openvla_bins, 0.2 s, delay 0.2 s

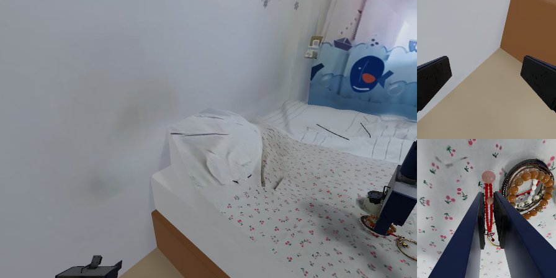R 499 256 574, 1 89 45, 70 -33 64, 9. L -385 480 755, -1 29 96, 100 0 1, 86. Base. Camera 561, 0 -90 -44

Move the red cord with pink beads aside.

126 131 126 128 128 128 14 128 128 128 128 128 128 255 128 128 128
